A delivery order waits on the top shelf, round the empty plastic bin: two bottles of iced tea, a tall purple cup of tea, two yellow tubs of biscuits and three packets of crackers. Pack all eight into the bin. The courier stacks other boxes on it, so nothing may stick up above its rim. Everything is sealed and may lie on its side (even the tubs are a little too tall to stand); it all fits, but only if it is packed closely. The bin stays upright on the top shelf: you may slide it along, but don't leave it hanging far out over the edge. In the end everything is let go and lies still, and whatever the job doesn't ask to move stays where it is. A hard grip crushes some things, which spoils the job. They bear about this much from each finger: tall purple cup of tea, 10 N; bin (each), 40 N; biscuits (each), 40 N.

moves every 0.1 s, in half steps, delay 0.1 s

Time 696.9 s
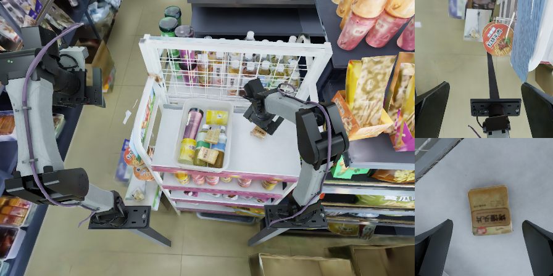C561 R553714382531588535574500433086 L409642361500588548600501498087

R501536510506482500500
R500526513506490500500
R500528506504492501500
R502522499500496500495
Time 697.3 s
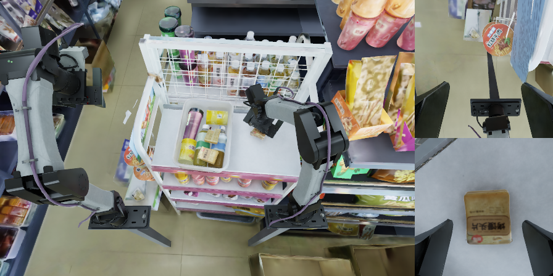C561 R554719381529588537578500438086 L409642361500588548600501498087

R502512499500498500495
R501504504500498500489
R499502504502498499489
R499502504502498499489
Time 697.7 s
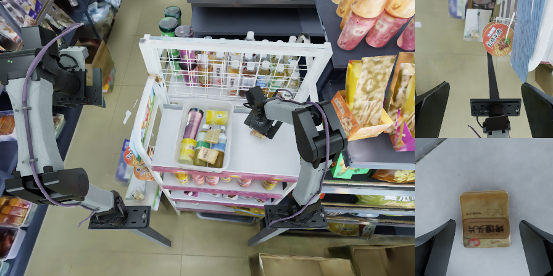C561 R554721381529589536578499438076 L409642361500588548600501498087

R500500506502498501489
R500500506502498501489
R500500506502498501489
R499500504502498499489
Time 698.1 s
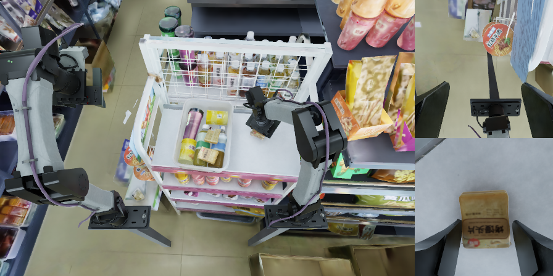C561 R554721381529589536578499438060 L409642361500588548600501498087

R499500504502498499489
R499500502502498499489
R499500502502498499489
R500502500500498500489
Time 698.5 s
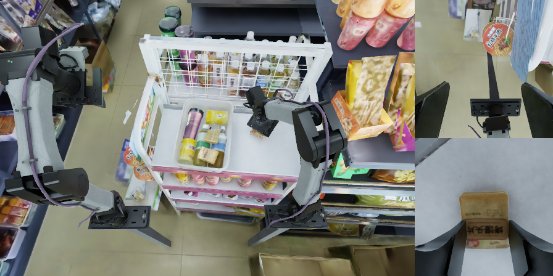C561 R554721381529589536579500438049 L409642361500588548600501498087

R501502498500500500489
R501502498500500500495
R501502498498500501495
R503464491498502499495
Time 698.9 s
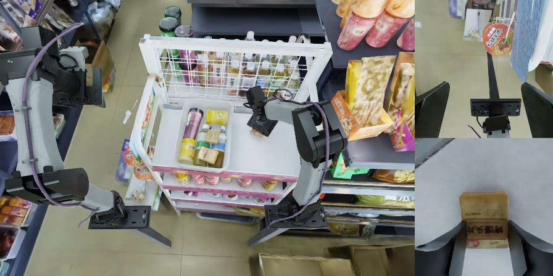C561 R554721382529588537579500439048 L409642361500588548600501498087

R506426484495502497505
R490390482503508497500
R472360483513512496500
R449342482518508499500
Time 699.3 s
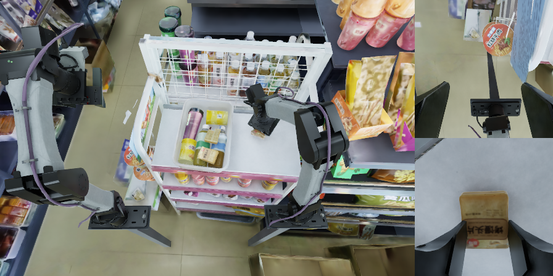C561 R554716380530589534578498438048 L409642361500588548600501498087

R429344473516498499500
R412368466506488500500
R404392460496480501500
R388416463494476502500
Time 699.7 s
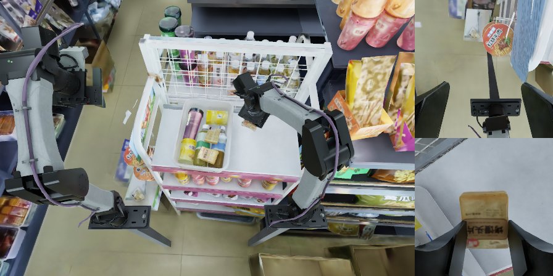C561 R540696379525587542582504443048 L409642361500588548600501498087

R377438466492474502500
R365476470489476499500
R363500475489478497500
R366516480492484494500
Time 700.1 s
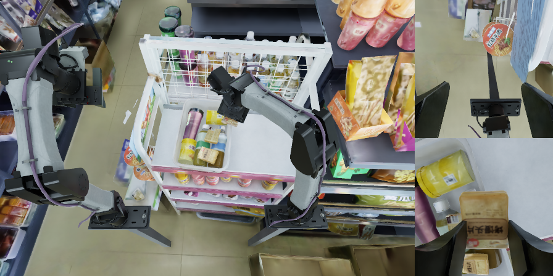C561 R518688377517587546590505458048 L409642361500588548600501498087

R370524485498488492500
R381528488500492492500
R393532492502494491500
R420526497504498493500
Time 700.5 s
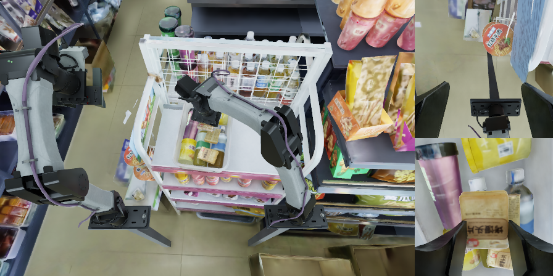C561 R495694375513589544595502468048 L409642361500588548600501498087

R441520499505500494500
R472510496
R488504495501502498500
R498496494
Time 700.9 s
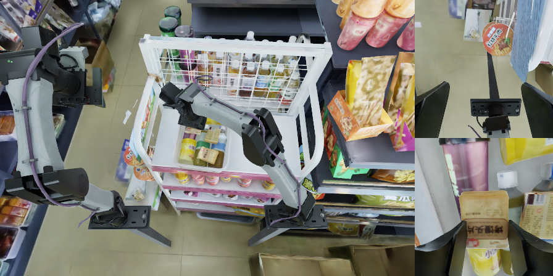C561 R485700376512589544596501471048 L409642361500588548600501498087

R499492496
R501492496
R501492496
R499492496
R501492496
R501492496
R499494496
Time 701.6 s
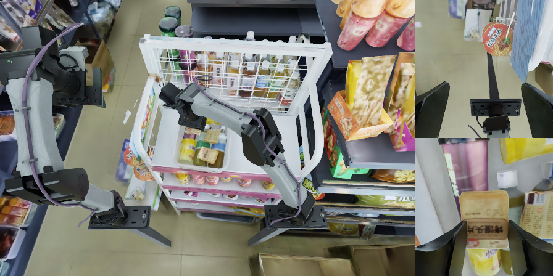C561 R485700375513589544596501470048 L409642361500588548600501498087

R499494496
hold
hold
hold
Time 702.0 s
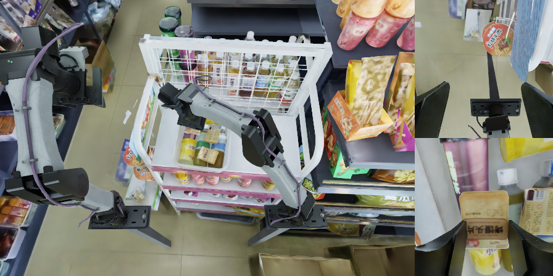C561 R485699375513588545595501470048 L409642361500588548600501498087

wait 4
R488514510504500505500
R478528517510500512500
R483542513507500508500
R493552504504498505500
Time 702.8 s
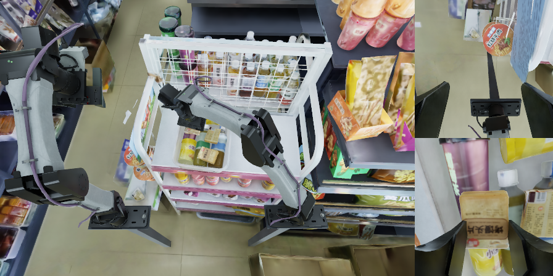C561 R484702375513588545595501470048 L409642361500588548600501498087

R496530501501498504500
R499520498501498502500
R499504498501498502526
R503502495498498501526
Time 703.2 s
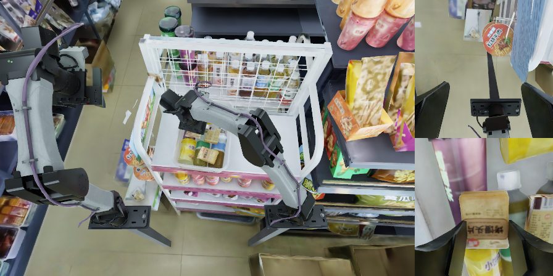C561 R485707375514588545595500470052 L409642361500588548600501498087

R513476488497498497518
R520450483494498493500
R516412491503490497500
R509382503511482503500
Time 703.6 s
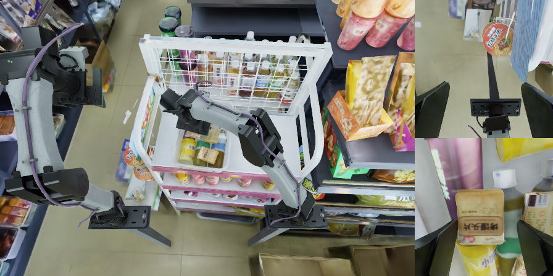C561 R486706374516589544595498470073 L409642361500588548600501498087

R524378497526464503500
R537362491540450507500
R564352468550438506514
R571350460556432506514
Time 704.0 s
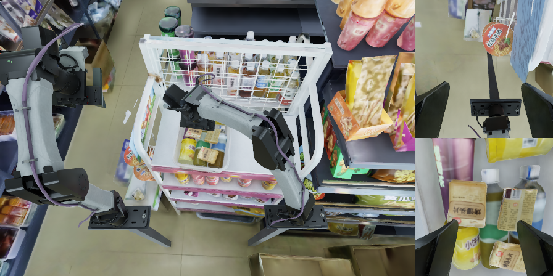C561 R493693371511585551599497484075 L409642361500588548600501498087

R572362453557428508508
R569376452557426508500
R565392451554428513500
R560402450551428518500
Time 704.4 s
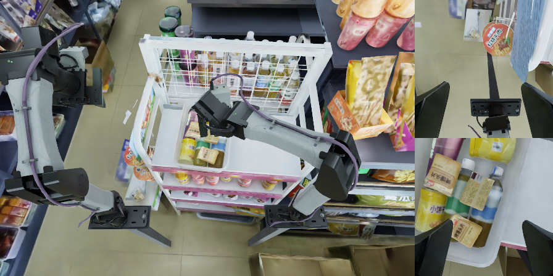C561 R509676360491572569599497516086 L409642361500588548600501498087

R547418455544436522500
R538432461538444522500
R529450477529460520500
R520464483522470518500
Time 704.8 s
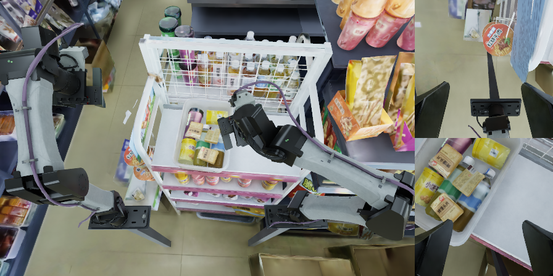C561 R520667351470559575592498539086 L409642361500588548600501498087

R504474493515482514500
R496480501510492512500
R491482505509494510500
R489482505509494510500
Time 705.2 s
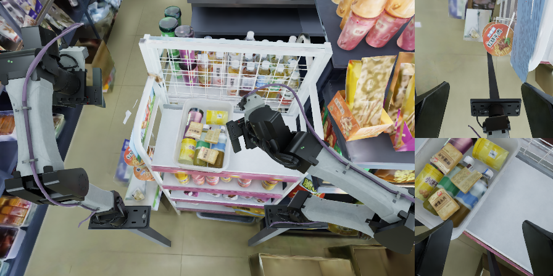C561 R525665349463555575589498545086 L409642361500588548600501498087

R489482505509494510500
R491482505509494510500
R491482505509494510500
R491482505509494510500
R491482505507494510500
R490482503507496510500
R492484502505496509500
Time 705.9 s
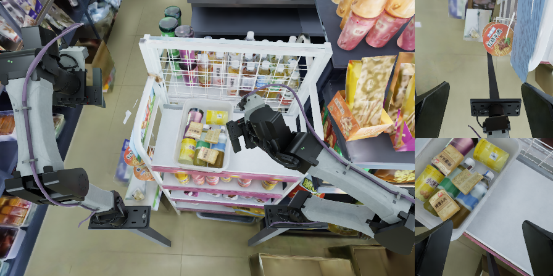C561 R524665350462553575589498546086 L409642361500588548600501498087

R494492500504498505500
R496498499
hold
hold
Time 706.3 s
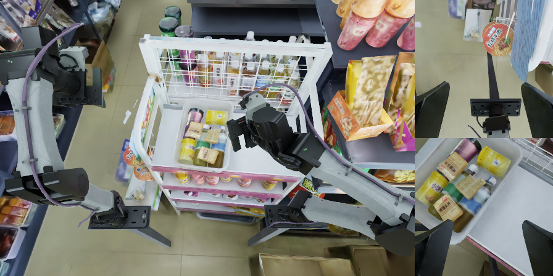C561 R524663350459550576588500547086 L409642361500588548600501498087

hold
hold
hold
hold
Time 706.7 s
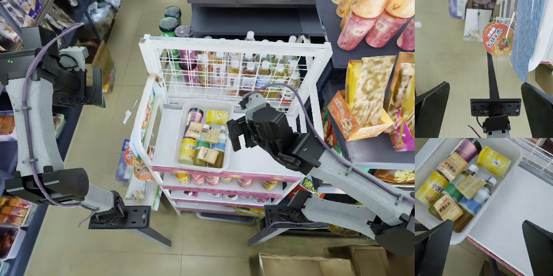C561 R524663350459550576588500547086 L409642361500588548600501498087

hold
hold
hold
hold
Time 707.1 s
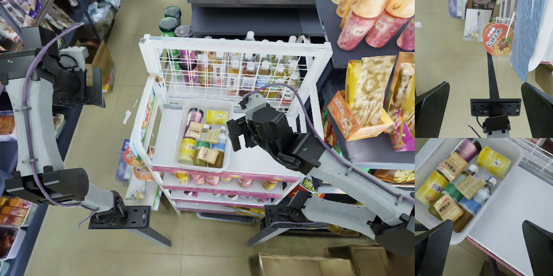C561 R524663350459550576588500547086 L409642361500588548600501498087

hold
hold
hold
hold
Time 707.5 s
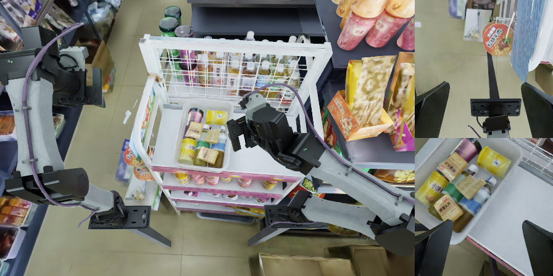C561 R524663350459550576588500547086 L409642361500588548600501498087

done
